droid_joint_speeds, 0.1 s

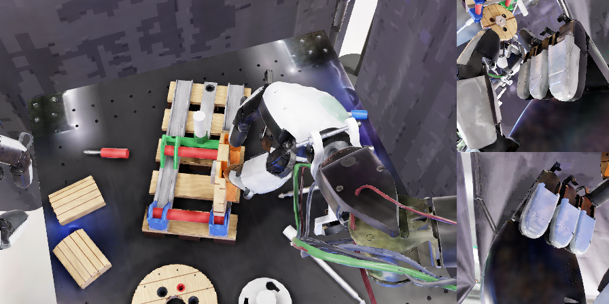R joints -21 -72 46 91 66 -106, 469 -23 131, 34 81 -48, -93 38 -1, 27, tips 33 96 71, 33 43 77, 25 75 6, 39 75 -6, 52 74 -22. L joints 36 -36 62 31 -33 16, 456 214 182, 1 -65 -76, 91 -31 28, 23, tips 23 -92 68, 22 -43 70, 23 -72 9, 39 -70 -3, 56 -67 -12. Camera 171 74 698, 47 -14 -87, -29 -96 0

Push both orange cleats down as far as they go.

[0.07, 0.04, 0.08, 0.20, -0.17, -0.09, 0.73, 0.000, 0.000, 0.000, 0.000, 0.000, 0.000, 0.000, 0.000, 0.000, 0.000, 0.000, 0.000, 0.000, 0.000, 0.000, 0.00, 0.00, 0.00, 0.00, 0.00, 0.00, 0.70, 0.000, 0.000, 0.000, 0.000, 0.000, 0.000, 0.000, 0.000, 0.000, 0.000, 0.000, 0.000, 0.000, 0.000, 0.000]
